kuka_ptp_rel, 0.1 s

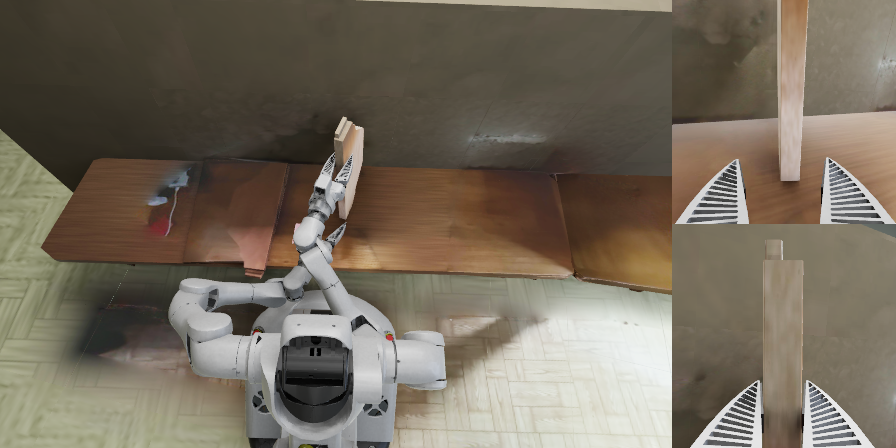R joints -42 15 -35 -100 -13 -28 -51, 677 -53 358, 94 -33 4, -33 -94 8, 44. L joints 10 40 101 -97 -56 -27 46, 576 -24 69, 89 -38 -25, -37 -92 9, 88. Camera -99 -22 1349, 46 -1 -89, 2 -100 2

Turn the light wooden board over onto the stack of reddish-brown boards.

R: GRIP(0.0)
L: PTP_REL {A1 0.10, A2 -0.36, A3 -0.01, A4 0.24, A5 0.07, A6 0.02, A7 0.14}
L: GRIP(89.9)
